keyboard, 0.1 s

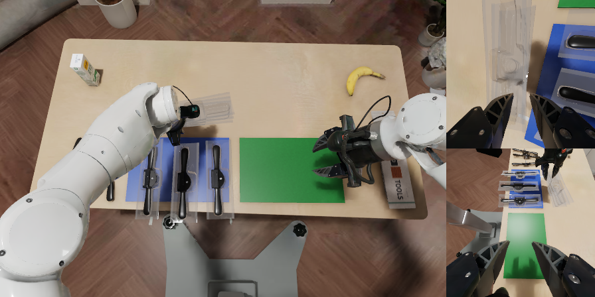R 210 626 163, -47 88 0, 1 0 100, 41. L -149 781 321, 3 97 25, 19 24 -95, 28. Camera 854, -1 96 29, 100 1 0

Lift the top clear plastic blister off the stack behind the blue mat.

R> z3 L> x2
